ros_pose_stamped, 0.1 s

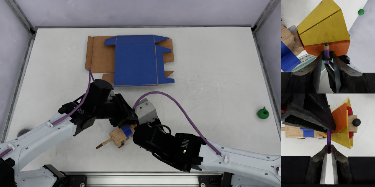R 180 -9 144, 67 40 -63, 53 -85 2, 7. L 218 21 133, 24 -71 -67, 38 -56 73, 21. Camera -25 -3 869, 42 1 -91, 0 -100 -1
right_pose: {position: {x: 0.1797, y: -0.0086, z: 0.1436}, orientation: {x: -0.867, y: -0.251, z: -0.417, w: 0.109}}
right_gripper: {position: 0.0072}
left_pose: {position: {x: 0.2183, y: 0.0209, z: 0.1327}, orientation: {x: 0.884, y: 0.227, z: 0.029, w: 0.408}}
left_gripper: {position: 0.0208}

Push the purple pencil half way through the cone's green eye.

right_pose: {position: {x: 0.1837, y: -0.0054, z: 0.1457}, orientation: {x: -0.867, y: -0.253, z: -0.415, w: 0.113}}
right_gripper: {position: 0.0000}
left_gripper: {position: 0.0139}
